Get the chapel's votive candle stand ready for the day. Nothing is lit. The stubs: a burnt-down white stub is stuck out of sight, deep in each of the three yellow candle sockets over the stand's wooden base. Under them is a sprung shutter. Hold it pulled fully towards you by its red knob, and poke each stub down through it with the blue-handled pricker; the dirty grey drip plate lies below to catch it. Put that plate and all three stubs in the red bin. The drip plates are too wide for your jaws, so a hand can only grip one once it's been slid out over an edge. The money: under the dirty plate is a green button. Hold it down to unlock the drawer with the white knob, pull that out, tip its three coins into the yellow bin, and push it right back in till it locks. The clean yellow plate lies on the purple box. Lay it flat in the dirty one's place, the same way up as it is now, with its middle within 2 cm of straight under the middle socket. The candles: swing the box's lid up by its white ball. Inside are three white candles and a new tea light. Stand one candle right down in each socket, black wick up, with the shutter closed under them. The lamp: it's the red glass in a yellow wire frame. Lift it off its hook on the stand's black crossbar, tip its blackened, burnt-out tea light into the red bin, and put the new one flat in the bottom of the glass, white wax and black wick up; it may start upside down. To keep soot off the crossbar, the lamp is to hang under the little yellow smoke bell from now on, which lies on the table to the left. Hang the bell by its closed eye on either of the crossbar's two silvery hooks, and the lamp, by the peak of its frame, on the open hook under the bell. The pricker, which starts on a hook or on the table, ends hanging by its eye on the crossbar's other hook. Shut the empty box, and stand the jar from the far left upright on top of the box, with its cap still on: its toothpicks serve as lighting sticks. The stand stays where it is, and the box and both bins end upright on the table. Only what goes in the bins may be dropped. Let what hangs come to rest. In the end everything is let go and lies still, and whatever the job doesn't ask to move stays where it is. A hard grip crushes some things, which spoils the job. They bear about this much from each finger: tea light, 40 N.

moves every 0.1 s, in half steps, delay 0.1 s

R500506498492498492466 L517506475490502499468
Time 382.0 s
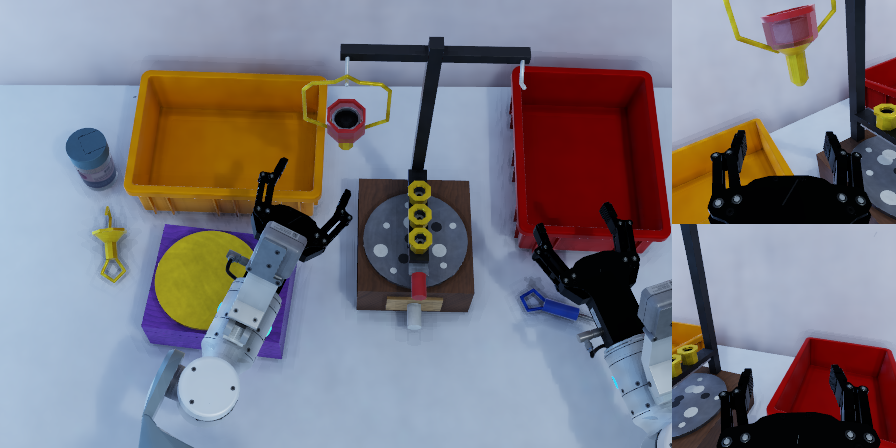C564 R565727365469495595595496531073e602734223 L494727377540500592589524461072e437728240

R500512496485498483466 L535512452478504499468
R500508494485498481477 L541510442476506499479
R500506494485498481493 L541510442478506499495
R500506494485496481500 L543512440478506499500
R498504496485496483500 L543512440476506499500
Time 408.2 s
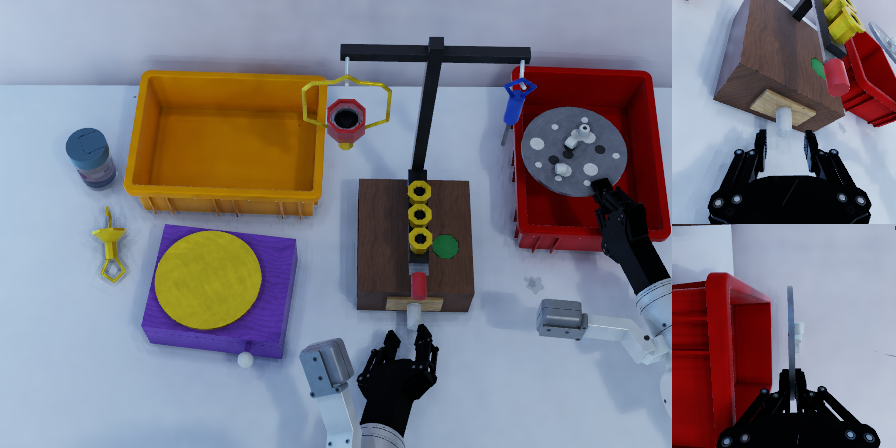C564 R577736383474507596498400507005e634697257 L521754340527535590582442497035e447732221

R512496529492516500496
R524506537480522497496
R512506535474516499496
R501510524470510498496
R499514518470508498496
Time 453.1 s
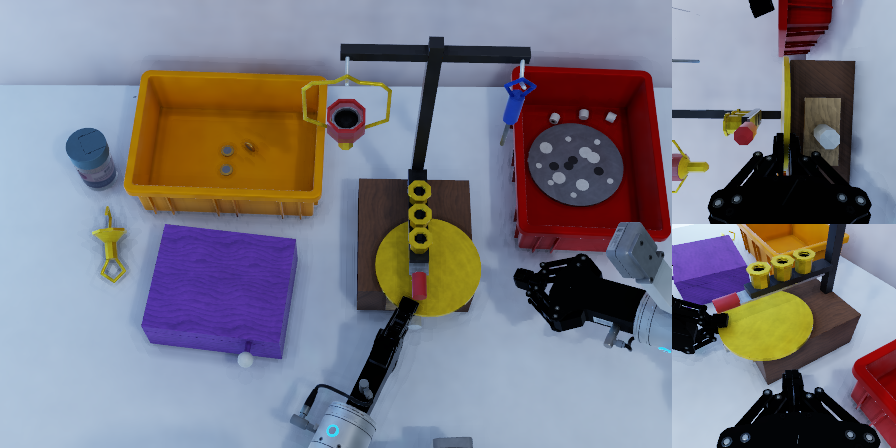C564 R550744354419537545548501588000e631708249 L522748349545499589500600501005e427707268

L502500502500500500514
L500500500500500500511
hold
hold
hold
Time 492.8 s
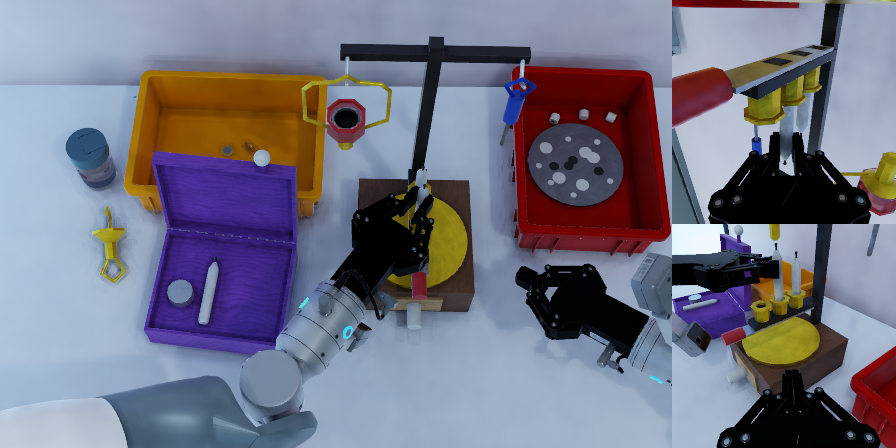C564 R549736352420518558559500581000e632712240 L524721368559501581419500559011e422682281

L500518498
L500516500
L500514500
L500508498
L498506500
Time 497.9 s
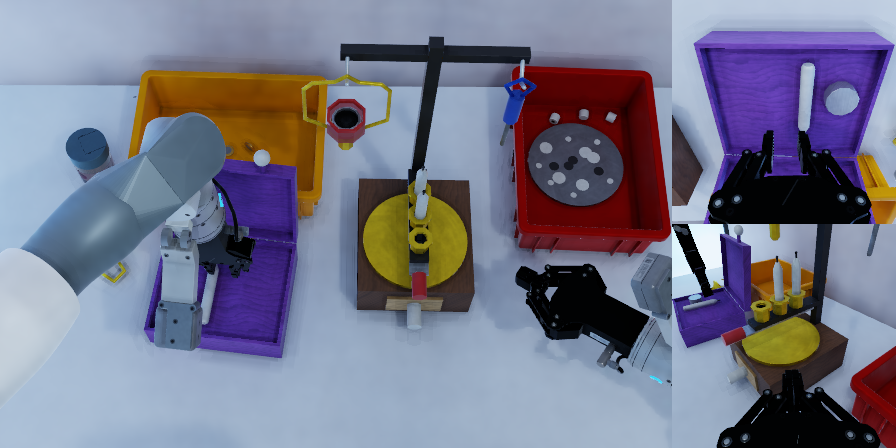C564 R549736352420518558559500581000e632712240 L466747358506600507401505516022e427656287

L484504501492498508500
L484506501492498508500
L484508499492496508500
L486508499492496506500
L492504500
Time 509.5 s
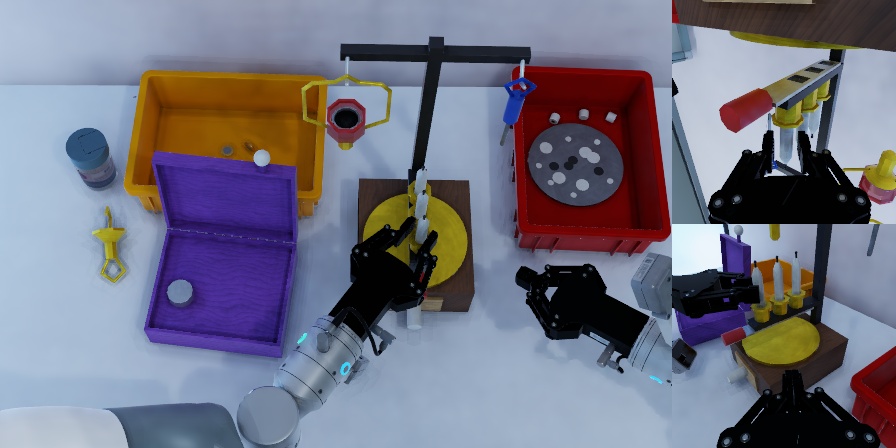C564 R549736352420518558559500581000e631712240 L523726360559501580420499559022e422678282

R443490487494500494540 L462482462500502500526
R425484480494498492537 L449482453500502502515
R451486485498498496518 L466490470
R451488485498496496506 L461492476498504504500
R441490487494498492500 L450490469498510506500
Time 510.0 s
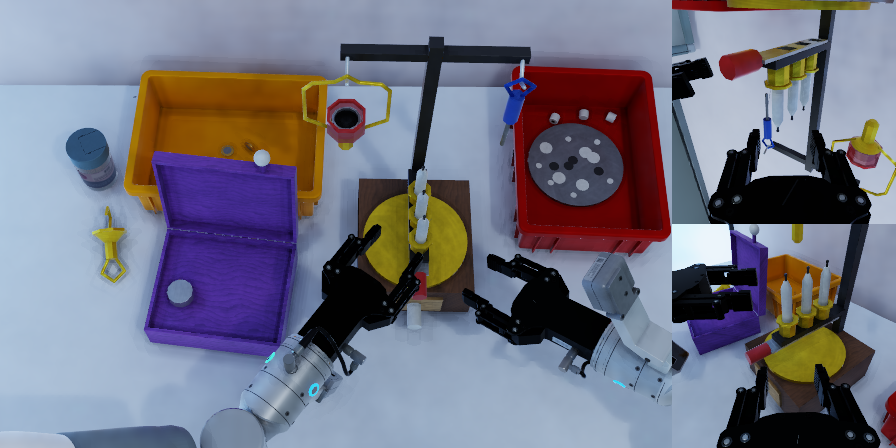C564 R538735349422524557559500581045e630713241 L516722353561501579421498561047e414674275

R425480482494496492500 L434488470500508508500
R451484487498498496500 L455492481500504506500
R450490491498498496500 L457492480500504504500
R438498492494498492500 L450490469500508506500
R423490488494496492500 L434490470500506508500e455490413
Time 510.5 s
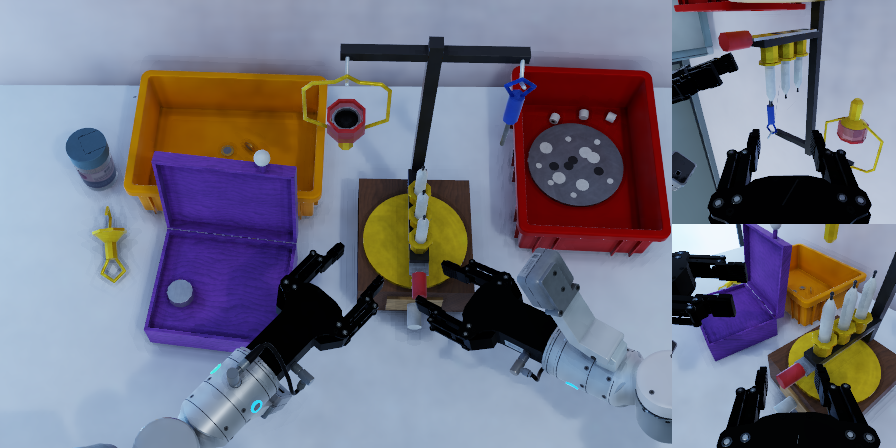C564 R524733347423532555558500581045e625715246 L504719346567505574426495567047e404669263

R450490491498498494500 L455490481e472500436
R450498497498498494500 L453492481500502504500
R438512502494498492500 L450492467500508506500
R424512500494496492500 L434486470500506506500
R452506501 L455490481
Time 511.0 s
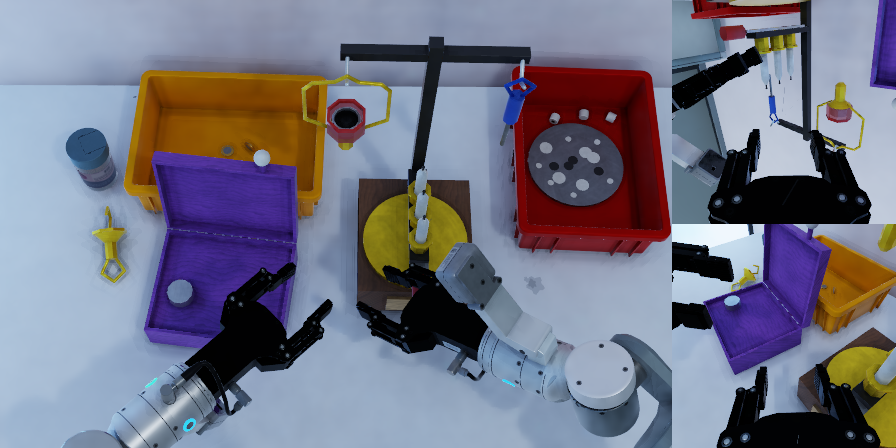C564 R508734346425540552557500582045e616719254 L491717338571509569431491572047e397666245

R454508503496498496500e459514522 L455490483500504504500
R443520509494500492500 L450490469500510506500
R428518506494498492500 L434486470502506506500
R452510503 L453490485
R454510505496500496500 L455490485500502504500
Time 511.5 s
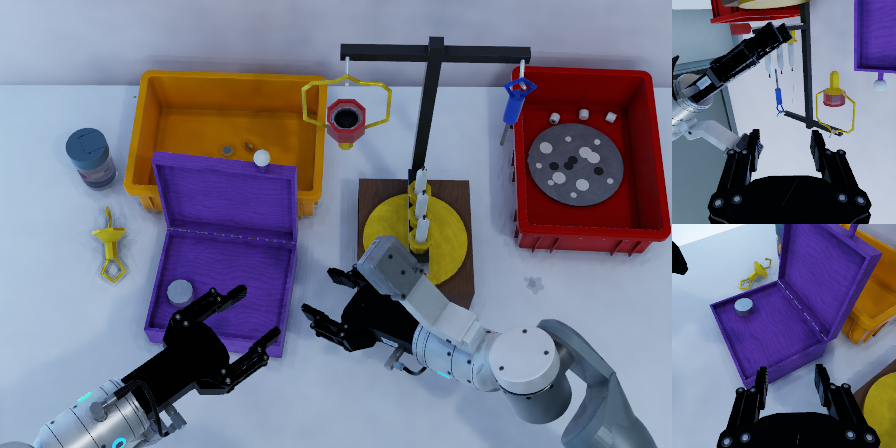C564 R494737346426547549555500583045e604722262 L479714332575512565436488576047e394665229

R444518507494500492500 L447490473500508506500
R428518504494498492500 L431486474502506506500
R454510505498498494500 L455490485
R454512503496498494500 L455490483502504504500
R444520507494500492500 L448490471500508506500
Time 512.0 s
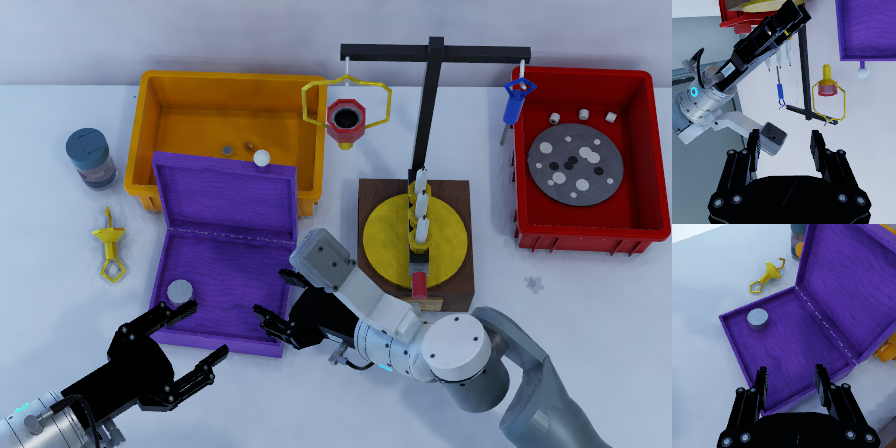C564 R481741348429553547555500584045e592721268 L468712326579515559442485580047e395665217

R432518504494498492500 L435488476500504506500
R454512503496498494500 L455490483502504504500e503490478
R464510506498498494500 L478496495e500488494
R468512506498500494500 L496506496
R468510502498500496500 L500504498
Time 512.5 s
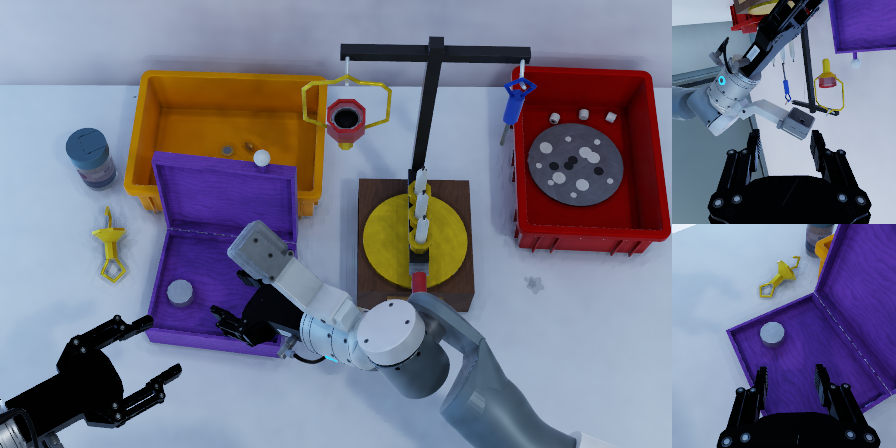C564 R469745349432559544554500584045e580719273 L459710321581517556446482583047e396665211

R474508503498500496500e481480519
R480508503e487478521
R484504505500498496500
R484506503
R484504501498500498500
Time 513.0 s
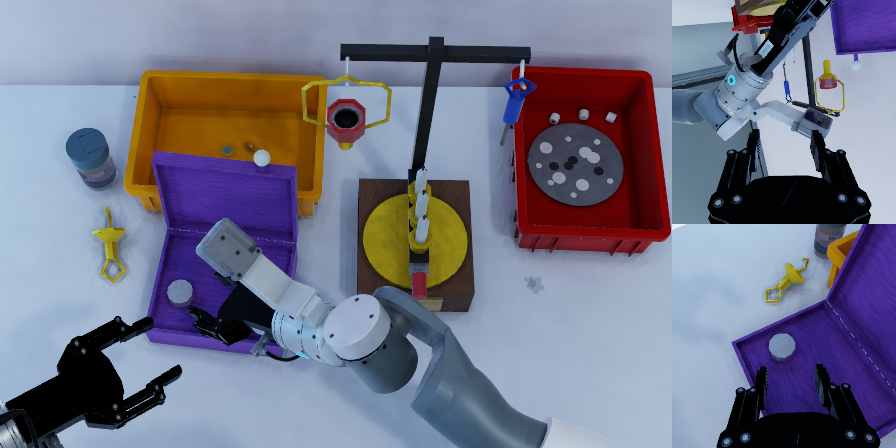C564 R463747350433561543554500584045e575715277 L459710321581518556447482583047e396665211

R486504499
R486504501498500498500
R492504502e497482516
Re503486512
R504502504
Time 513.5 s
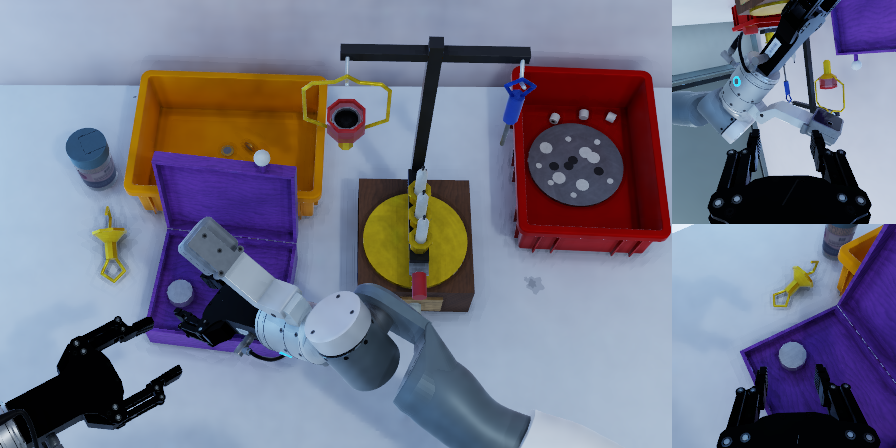C564 R459747349434562541554501584045e572713278 L459710321581518556447482583047e396665211

R504504502
R504502502
R504502502
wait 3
R487512509
R475524517
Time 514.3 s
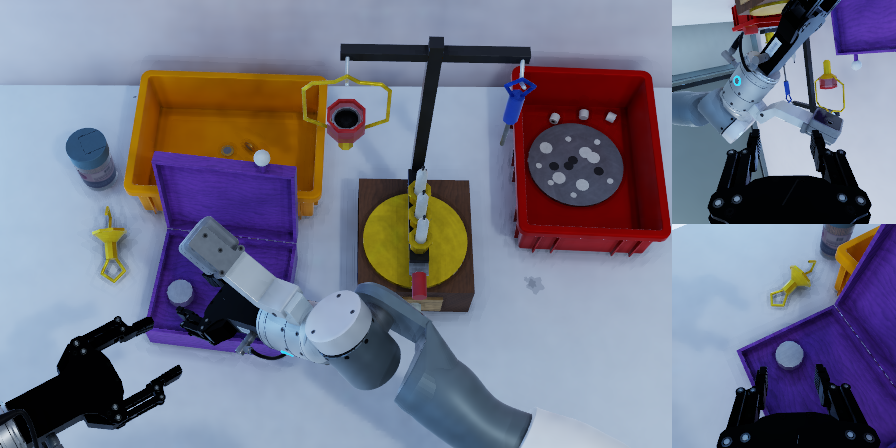C564 R460748350434563542554500584045e572712279 L459710321581518556447482583047e396665211

R469526514
R471524514
R479516509e479478513
R486510505e489480513
R494504506502498498478
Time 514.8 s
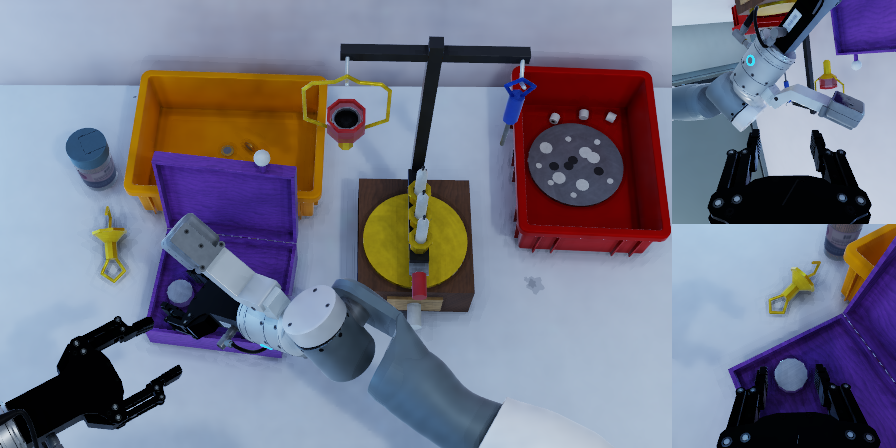C564 R454754354434563542554500584045e566709281 L459710321581518556447482583047e396665211

R496500500500498500478
R496498498500500500486
R496498498500500500494
R494498496498500502494
R494498496498500502494
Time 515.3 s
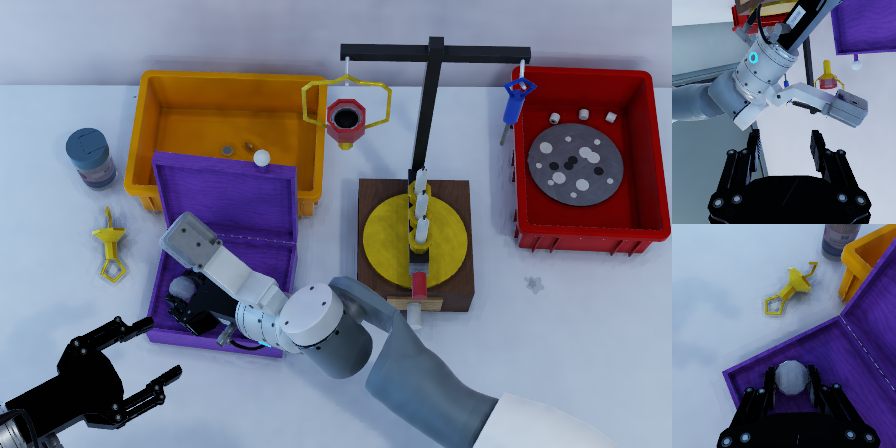C564 R454754355435563542554499584030e565708282 L459710321581518556447482583047e396665211

R508470492498500502504
R521442491498502504500
R514456497
R528468498491506516500
R550466493483512525500
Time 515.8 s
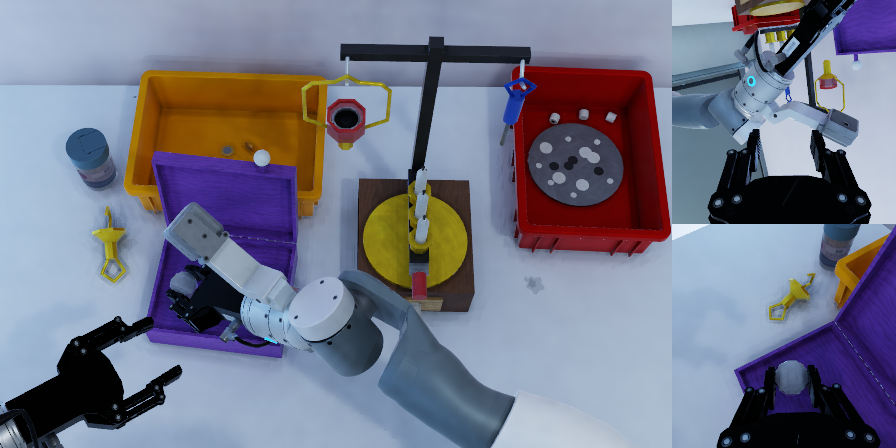C564 R456746352433561541554503584030e570709282 L459710321581518556447482583047e396665211

R544478501489510517500
R540478494489510519500e549516487
R551466491484512527500e559522479
R542480500491508516500
R540478498489510517500
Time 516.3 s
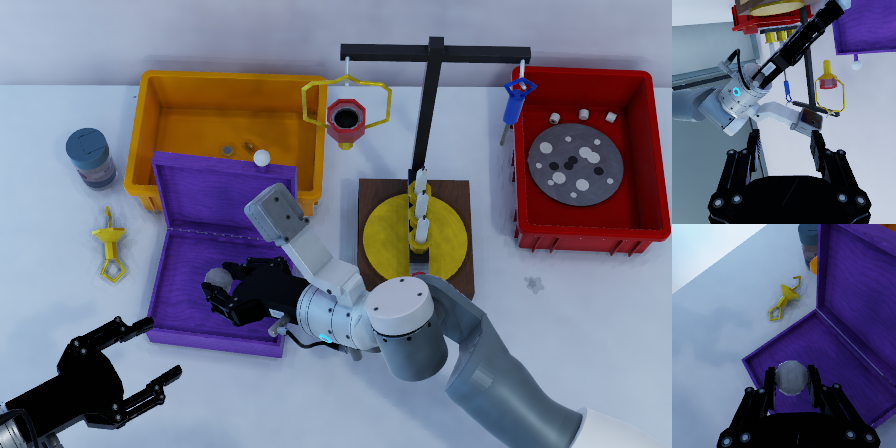C564 R468739351425553541559524577030e583715277 L459710321581518556447482583047e396665211

R550464493483512525500
R542480500489510515500
R540480498489508517500
R551466491482510527500
R544478501489510517500
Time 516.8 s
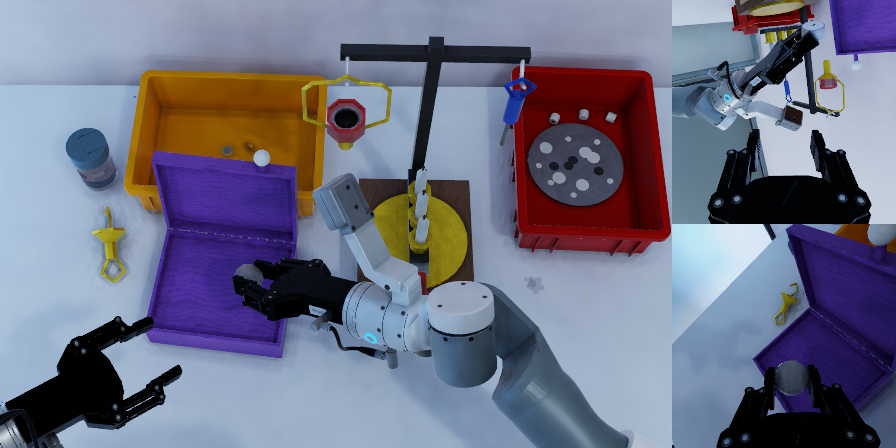C564 R477732350420543541558544568030e590720271 L459710321581518556447482583047e396665212

R534484498491506514500 L527504512
R536476494487506517500 L555508525
R546476499485506519500 L567510524
R544476497485506519500 L567512522498504498500
R546476497485506519500 L569512524
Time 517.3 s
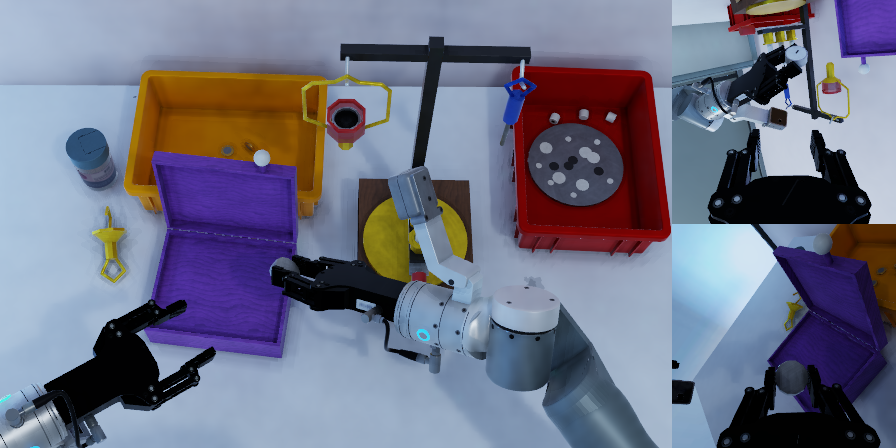C564 R487725349415535541553561559030e596724263 L468711326581517557446482582047e395665219

R544476497485506519500 L569512522
R546476497485506519500 L569512522
R544476497485504519500 L567512524498504500500
R542478498487504517500 L563512520
R528488500491504510500 L539508512
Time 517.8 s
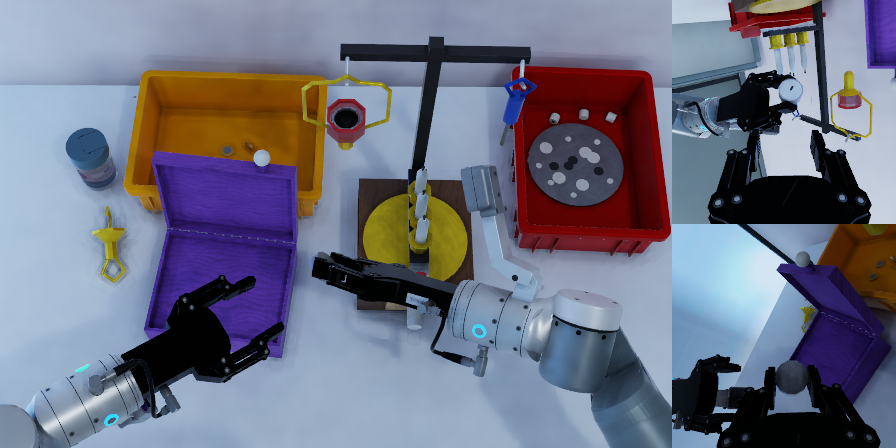C564 R498718347412525540543577547030e600726257 L484713334581517555447483583047e394665233

R522490497494504508500 L529508510
R522488497491502510500 L527508514
R522490499494502508500 L529508512
R520492501496502506500 L524508509
R516494499496502506500 L520506507498502500500
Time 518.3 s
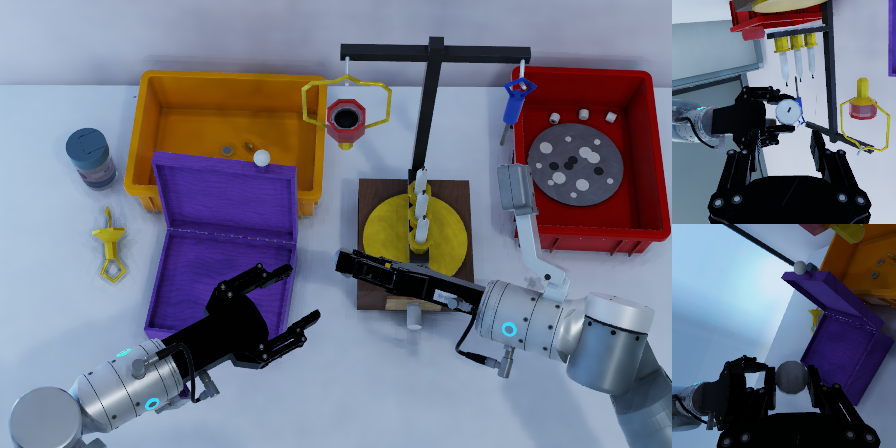C564 R503715347410520540537583541030e601727254 L492715337582517555448483583047e396666242

R514494499496502506500 L516504507
R510496499496502504500 L514504507
R512496501496502504500 L512504507e504510508
R512494499 L512502507e504510508
R510496499498502504500 L510506505
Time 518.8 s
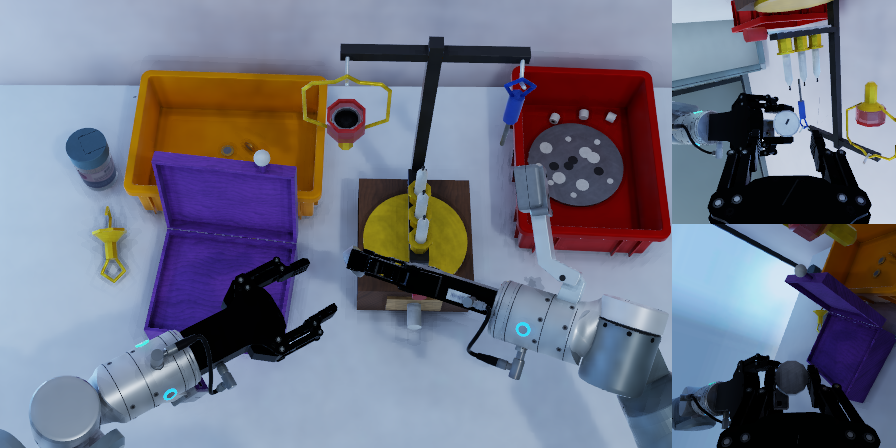C564 R505714346410518540534586538030e602728252 L496715339582517554448484584047e397666246

R506498500 L506504502
hold
hold
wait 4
L514500509
L525502517
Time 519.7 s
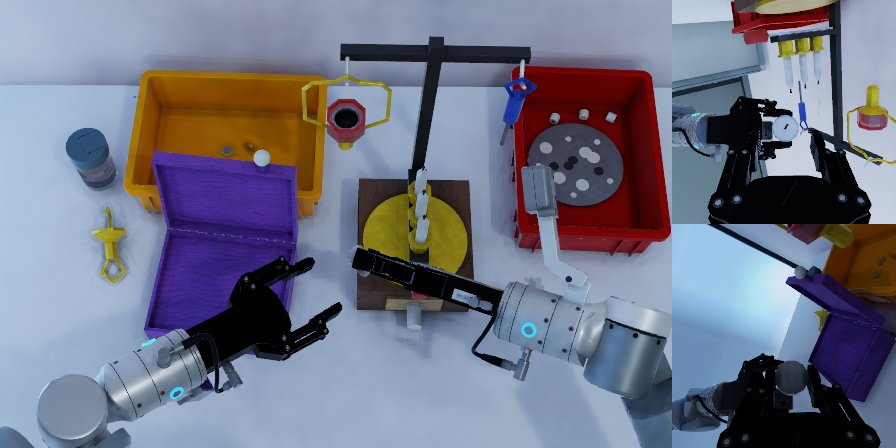C564 R506713346410517541533587537030e602728251 L497716339582517554448484584047e397667247

L525500515
L521500511
L517498511
L518496509
L512498507
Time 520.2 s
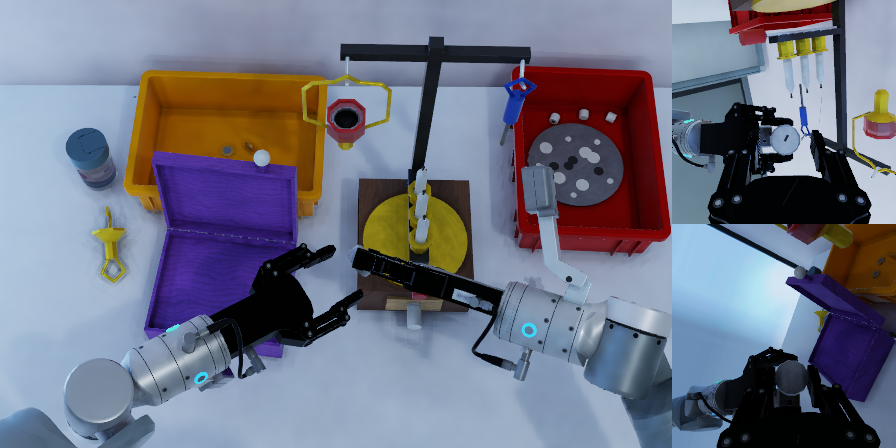C564 R506713346410517541533587537030e602728251 L502716343582518554448484584047e399668253

L510496507
L510496509
L512496507
L512494507
L506496504500498498476
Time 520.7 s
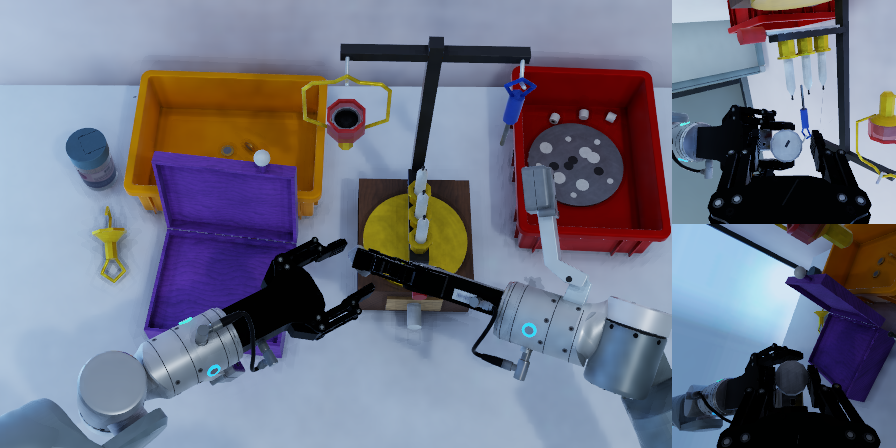C564 R506713346410517541533587537030e602728251 L505716344582518554448484584047e400668255

L502496502500498498476
L502498500500500500485
L500498500500500500494
L500500500500500500494
L500500500500500500495
L500498500500500500505
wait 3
R500500500500500498515
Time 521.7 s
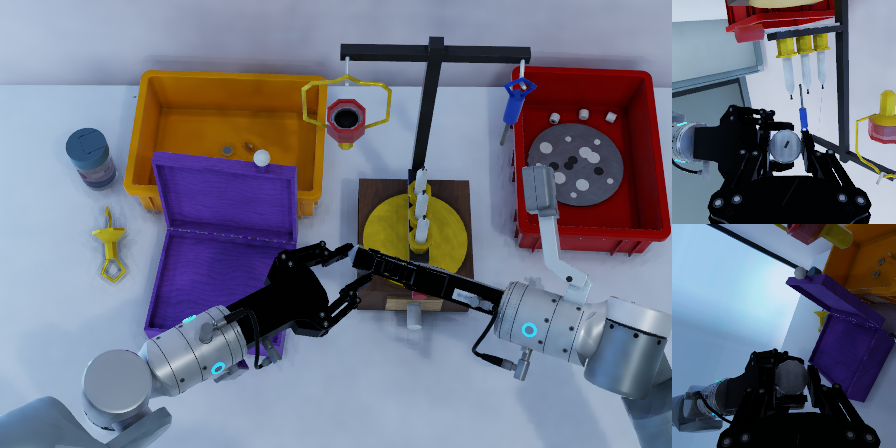C564 R506713346410516541533587537030e602728251 L505715345582517555448484584029e401668256

R500500500500500498515
R498500498500498500511
hold
hold
hold
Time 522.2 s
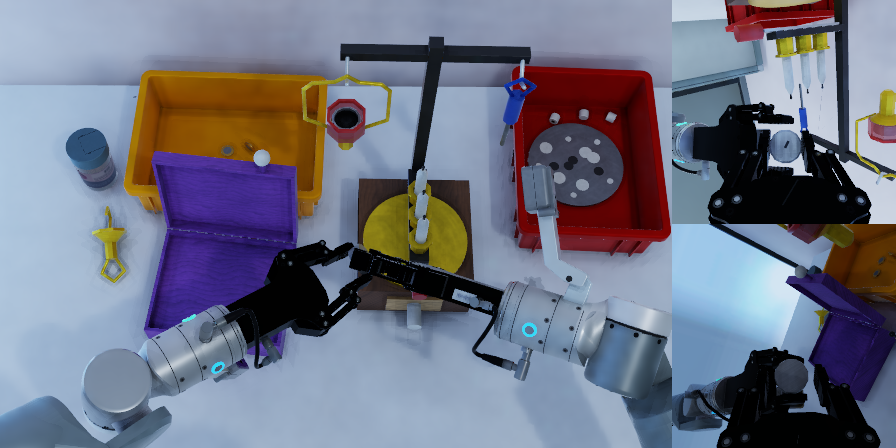C564 R506713346410517540533587537044e603728251 L505715345582517555448484584029e401668256

hold
R528492494504502496500
R555480489510506493500
R538474508521510487500
R506476528527512484500
R490470531531510484500
R486468531531508484500
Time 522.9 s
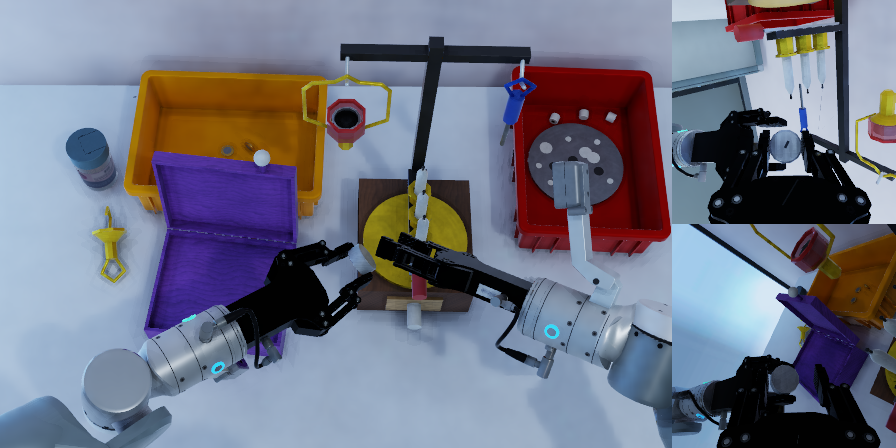C564 R513709350416519550545576547044e607726251 L505715345582517555448484584029e400668255

R486472529527508486500 L473496486496498502500
R486472529525508485500 L447492475492498506500
R489480519519506491500 L447490483494496504500
R491486524521508489500 L456490499486492507500
R490494529525510481500 L459498508475490515500
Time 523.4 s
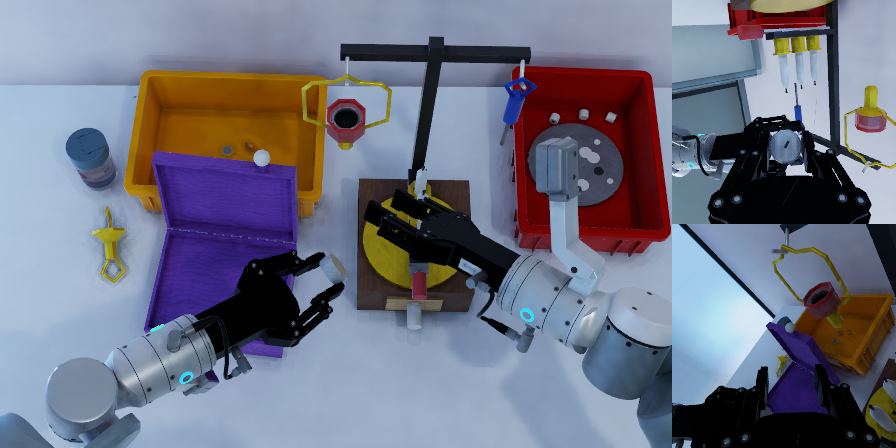C564 R512703357423517561559557558044e606724256 L497714341580524555446488584029e397666248

R486502531525510479500 L459486514477490517500
R488514533523510477500 L459484514477490517500
R488524533523510477500 L459484516477490515500
R488524533523510477500 L459484516477490515500
R486528531521510475500 L473486512459472488500
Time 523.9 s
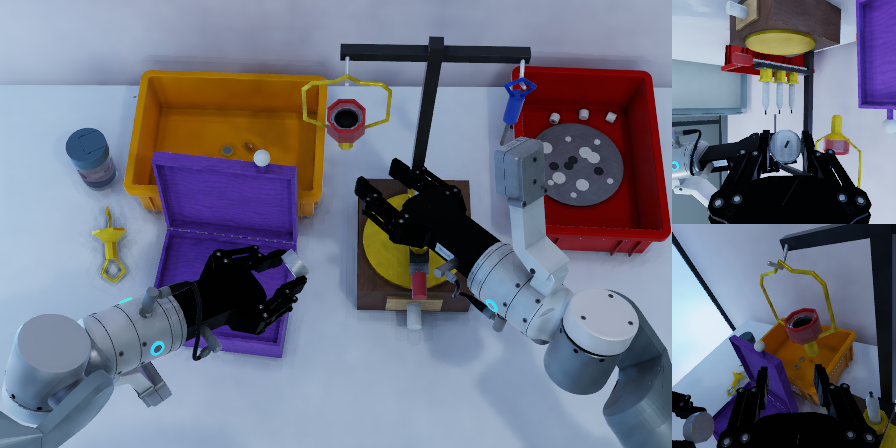C564 R510706367433517573574529561044e605722261 L487714343570549552440501580029e396663244

R488526533523512475500 L491488510442454459500
R488524533523512477500 L498500504435450450500
R486526533521510477500 L496504502433450450500
R489516519513506487500 L496504502435450450500
R494506504 L496502502435450452500
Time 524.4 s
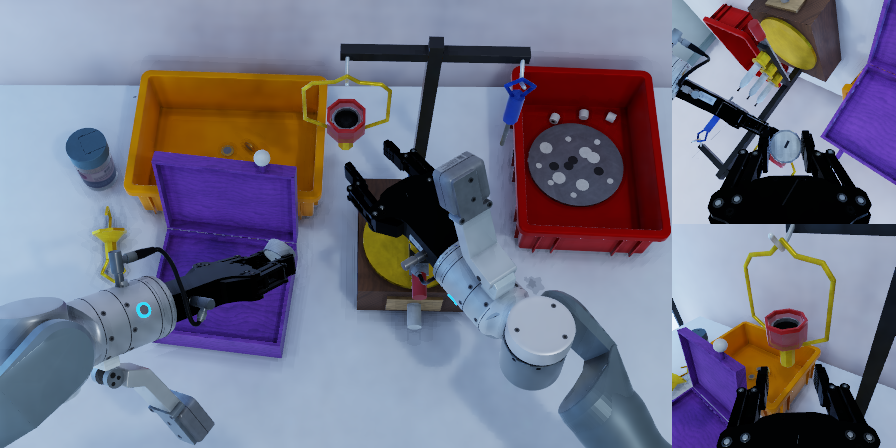C564 R508713375445514582583501556044e602721265 L485712344568551552429563532029e396663244

L496504502433450452500
L496502504435450450500
L494502504435448450500
L494504502433450450500
L498502498435450450500e498514496
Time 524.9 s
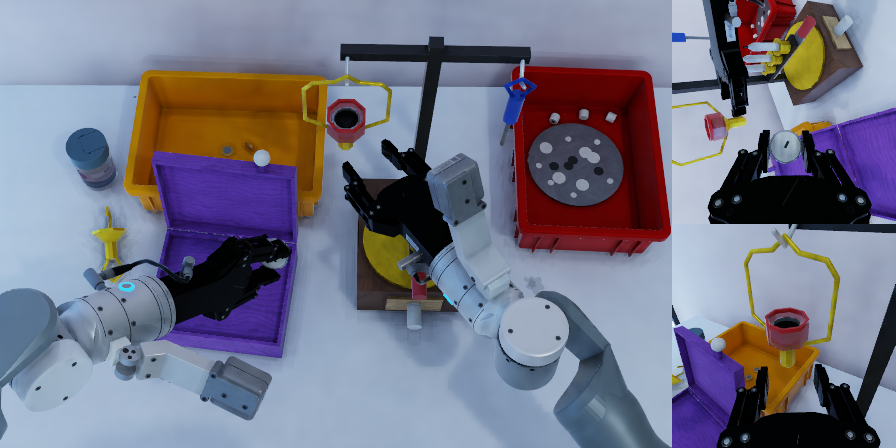C564 R508713376445514583583500555044e601721265 L485713345568551552472584454029e396663243

L498502500435450450500e498514496
L500508496433452450500
L498508498433450450500
L500500500435450450500
L500500500435450450500
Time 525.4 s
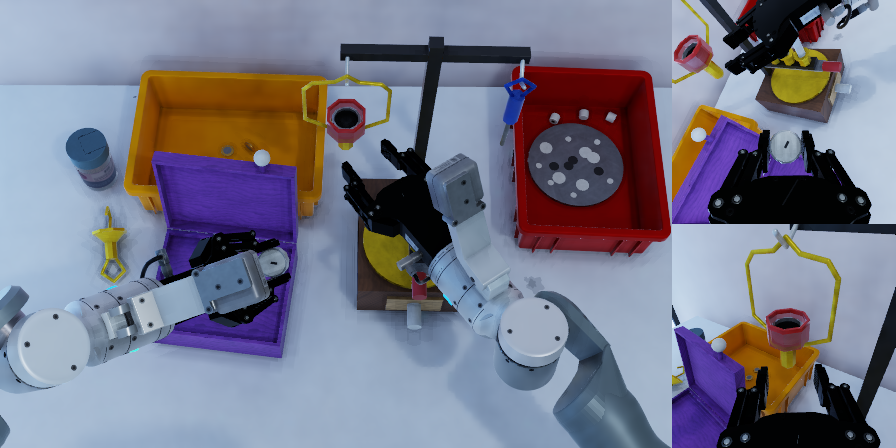C564 R508713376445514583583500555044e601721265 L485713344568551552538536415029e396665243

L478498507453464481500
L459498510469480512500
L475486513489490509500
L479484515492492508500
L469494510483490513500
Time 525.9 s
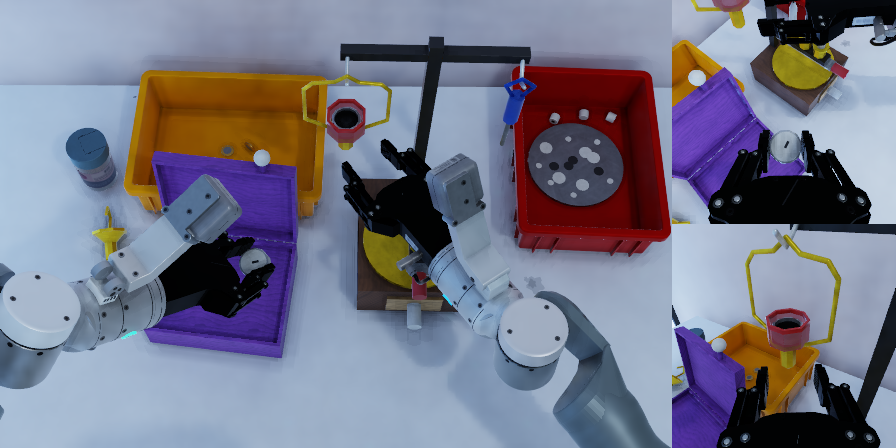C564 R508713376445514583583500555044e601721265 L479713345560563550561504421029e396664244

L471488514487490511500
L487488511496494506500
L487492509496494506500
L486496507492494506500
L483494511494494506500
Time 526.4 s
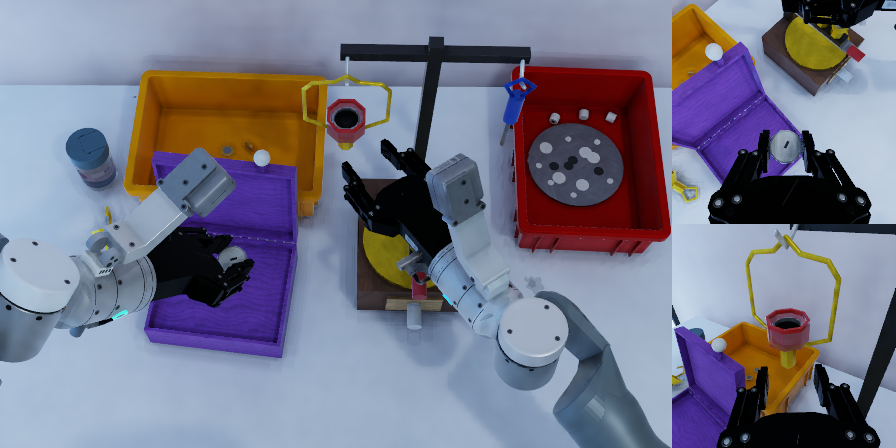C564 R508713376445514583583500555044e601721265 L474713346551573546566501425029e397663248

L485494509494494506500
L485492509494494506500
L485492509494494506500
L490494507496496504500
L496494506
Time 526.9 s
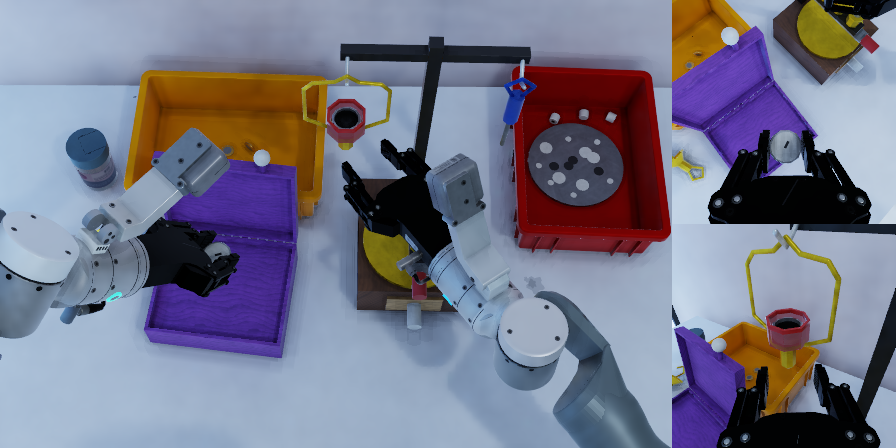C564 R508713376445514583583500555044e601721265 L470713347545578543570500428029e398661251

L500496504
L500496504
L500498504
L498498504
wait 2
R487502517
R476504533500498500500
R474504537
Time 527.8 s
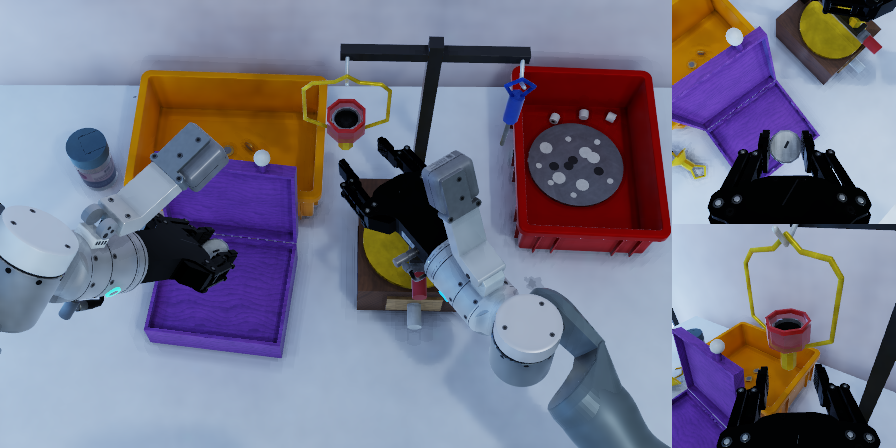C564 R506714378445514582583500555044e599720266 L470712348544579543570500429029e398661251

R478504535
R483502525
R489500517
R496500508502500500460
R500500502500500500460
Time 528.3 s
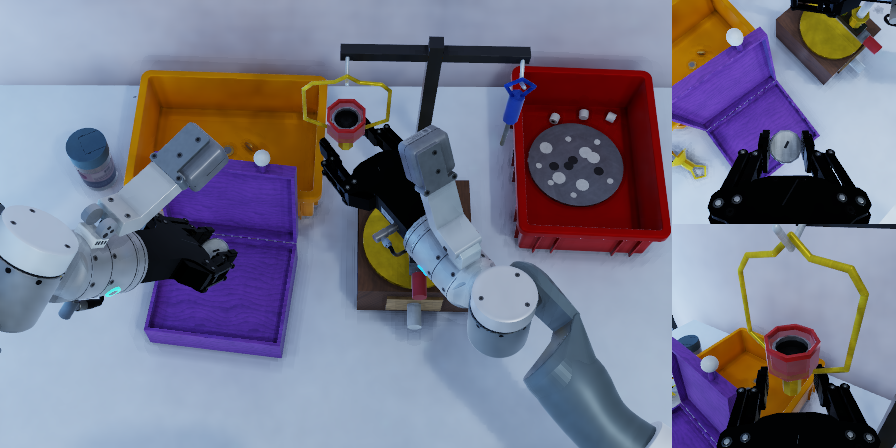C564 R502714384445513582583500556037e594718271 L470712348544579543570500429029e398661251

R500500500500500500470
R500500502500500500484
R500500500500500500484
R500502500500500500484
R500488496
R501474490
R499472478 L530500496
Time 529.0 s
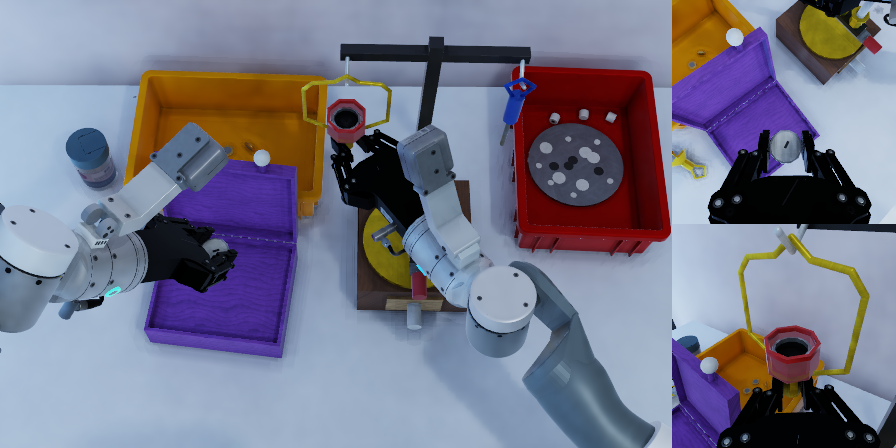C564 R501714383445514582583500556017e594719271 L470712348544579543570500429029e399661252

R501476474 L561502491
R501484474 L573506484
R518488473 L571506484
R534492470 L573506484500500500500e518490535
R540496472500504500490 L571506484e520488537
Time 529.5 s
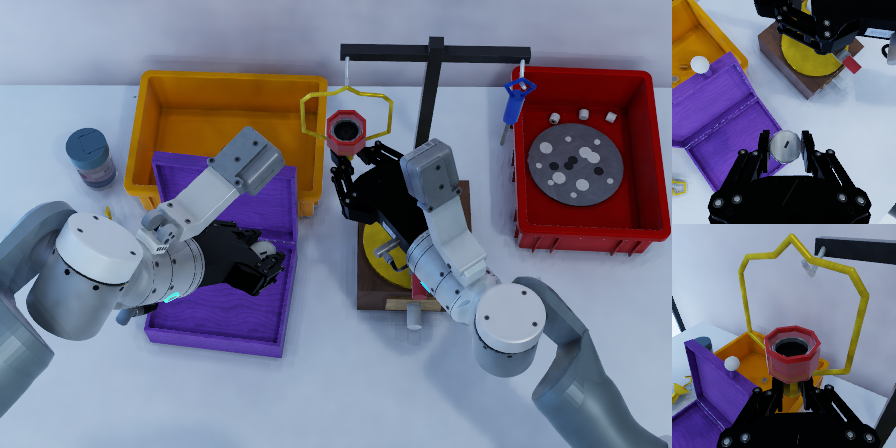C564 R503709376444513582583499556017e598720268 L484712347544578544571500430029e401661258

R553498479500506502490 L567504484
R567498484 L567504486
R579502490502506500490 L571506484498500502500
R548500495e524506473 L547506489
R546500493500504500490e522506471 L547504487
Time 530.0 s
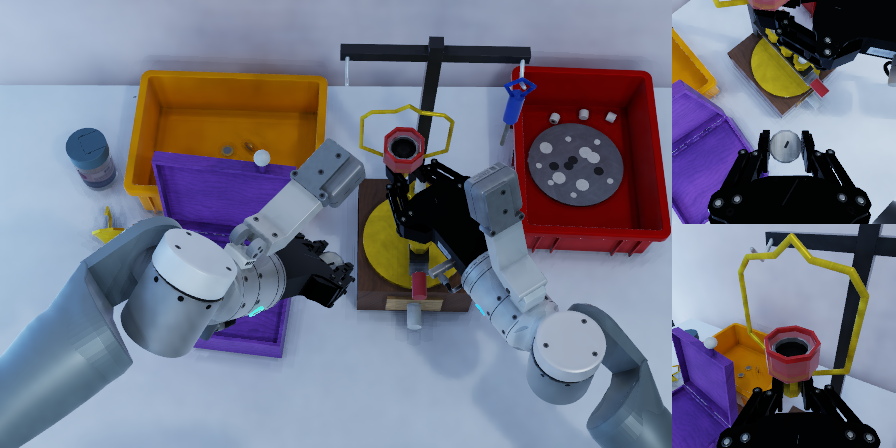C564 R517709372448513584585499553017e608720260 L500712344543579545572500431029e407659268

R563500490500504502490 L557504489
R579502488502506502490 L571506484
R548500493 L545506487
R546500493500504500490 L545506487
R561498489500504500490 L557506489
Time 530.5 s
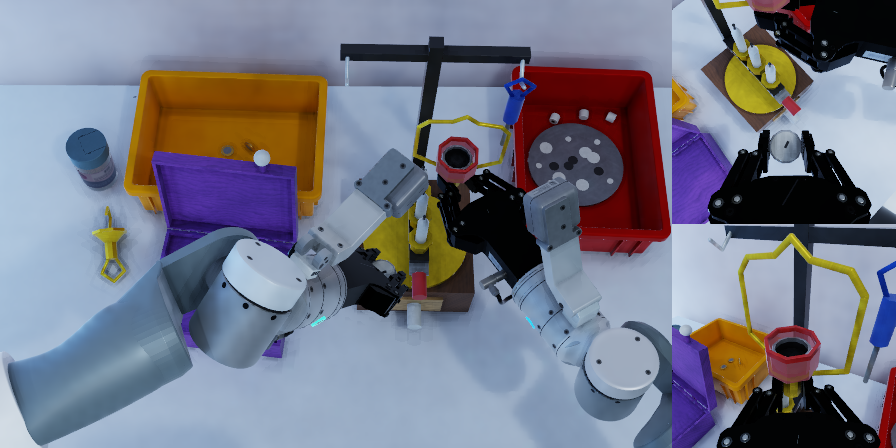C564 R530710370451512586587500550017e616720253 L513713342543578545572500431029e414659276

R579500488502506500490 L569506484500500500500
R548500493 L541506490
R548502499500504500490 L543508488
R562500502502506502490 L555508489
R578500506502508500490 L569510484
